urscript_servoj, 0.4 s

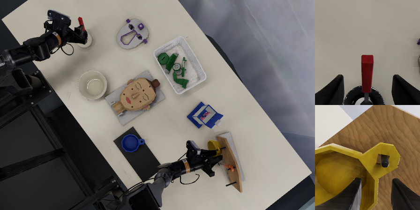R joints -5 120 -38 17 -61 -58, 450 -403 105, 90 -35 -26, -1 -61 79, 28. L joints -3 72 -36 47 32 -72, 307 343 177, 60 36 -71, 51 -86 -1, 44. Camera 348 -131 1175, 3 3 -100, 80 -60 0
servoj([-0.0831, 2.0938, -0.6645, 0.2887, -1.0726, -1.0192]) # right
rq_move(184) # right
servoj([-0.0497, 1.2600, -0.6340, 0.8145, 0.5531, -1.2624]) # left
rq_move(141) # left

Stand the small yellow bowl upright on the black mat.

servoj([-0.0780, 2.0832, -0.6515, 0.2940, -1.0751, -1.0215]) # right
rq_move(255) # right
rq_move(140) # left
